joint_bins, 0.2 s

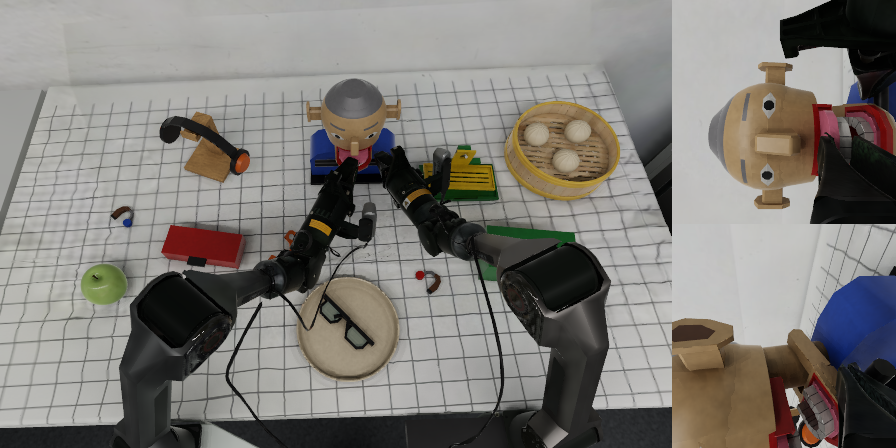R joints 24 119 -61 1 -38 89, 507 -85 115, 89 38 -27, -25 -11 -96, 0. L joints -40 119 -61 -18 -55 101, 457 -21 160, 90 -44 -2, -1 1 -100, 16. Camera 4 3 857, 44 1 -90, -3 -100 -3

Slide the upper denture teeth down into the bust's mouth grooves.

128 128 128 128 128 128 0 128 128 128 128 127 128 3
